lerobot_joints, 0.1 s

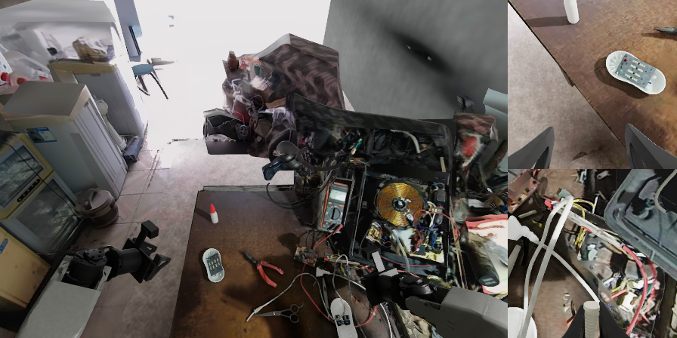R joints -12 -64 54 112 -75 -30 -30, 451 -265 75, 50 14 -86, 31 -95 2, 11. L joints -14 34 6 -107 1 41 47, 496 331 148, 52 -42 -75, -62 -78 1, 59. Torso joints -136. Base. Camera 156 62 827, 71 0 -70, 0 -100 0
{"right_j1.pos": -12.2, "right_j2.pos": -64.0, "right_j3.pos": 54.1, "right_j4.pos": 111.5, "right_j5.pos": -74.8, "right_j6.pos": -30.2, "right_j7.pos": -30.3, "right_grip.pos": 12, "left_j1.pos": -14.0, "left_j2.pos": 33.7, "left_j3.pos": 5.5, "left_j4.pos": -106.7, "left_j5.pos": 1.0, "left_j6.pos": 41.2, "left_j7.pos": 47.3, "left_grip.pos": 65, "t1.pos": -136.4, "forward.pos": 0.0, "left.pos": 0.0, "turn_left.pos": 0.0}

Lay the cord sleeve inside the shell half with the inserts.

{"right_j1.pos": -9.2, "right_j2.pos": -64.6, "right_j3.pos": 55.3, "right_j4.pos": 115.7, "right_j5.pos": -74.8, "right_j6.pos": -28.0, "right_j7.pos": -34.6, "right_grip.pos": 0, "left_j1.pos": -14.0, "left_j2.pos": 33.7, "left_j3.pos": 5.5, "left_j4.pos": -106.7, "left_j5.pos": 1.0, "left_j6.pos": 41.2, "left_j7.pos": 47.3, "left_grip.pos": 66, "t1.pos": -136.4, "forward.pos": 0.0, "left.pos": 0.0, "turn_left.pos": 0.0}
